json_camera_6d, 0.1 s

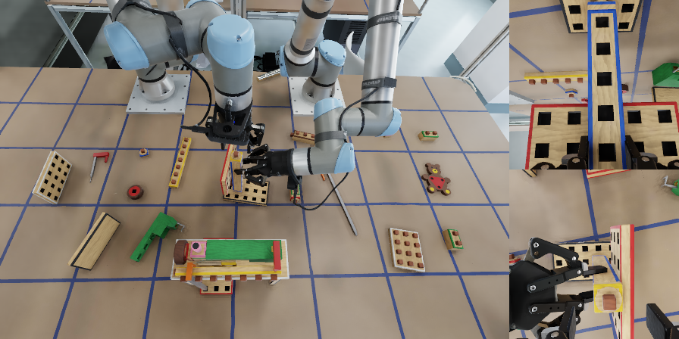R -50 -60 648, -4 50 86, -99 -14 3, 66. L -45 -9 732, -91 7 42, -16 86 -49, 32. Camera 809, 4 -50 -87
{"right": {"position": [-0.050, -0.060, 0.648], "rotation": [-0.140, 0.854, -0.501, -0.989, -0.143, 0.033], "gripper": 0.066}, "left": {"position": [-0.045, -0.009, 0.732], "rotation": [0.389, 0.514, 0.764, -0.161, 0.855, -0.492], "gripper": 0.032}}

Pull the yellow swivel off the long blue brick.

{"right": {"position": [-0.051, -0.053, 0.657], "rotation": [-0.143, 0.853, -0.501, -0.989, -0.145, 0.034], "gripper": 0.066}, "left": {"position": [-0.045, -0.009, 0.732], "rotation": [0.390, 0.513, 0.765, -0.161, 0.856, -0.492], "gripper": 0.000}}
